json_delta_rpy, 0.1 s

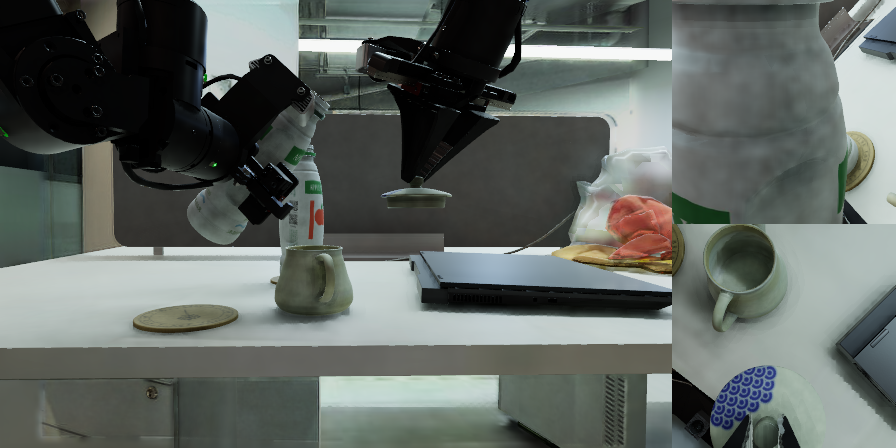R 334 -72 145, 39 31 -86, 63 -78 0, 13. L 427 93 155, 97 -22 -8, -21 -70 -69, 66. Camera -53 -13 108, 100 4 -3, 4 -100 0

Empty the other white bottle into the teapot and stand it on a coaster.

{"right": {"grip": 0.00}, "left": {"position": {"x": -7.0, "y": 6.3, "z": 0.0}, "rotation": {"roll": -6.5, "pitch": 1.4, "yaw": 0.5}, "grip": 0.29}}
